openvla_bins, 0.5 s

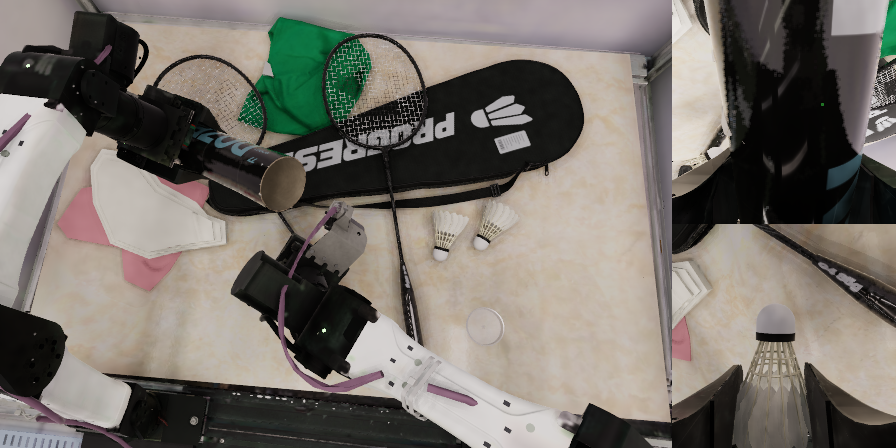R -79 89 665, -18 -27 94, 80 51 31, 44. L -193 -108 648, 26 6 96, 38 -93 -4, 62. Camera 776, -1 -26 -97

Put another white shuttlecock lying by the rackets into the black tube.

157 104 73 94 67 109 115 128 128 128 128 128 128 60
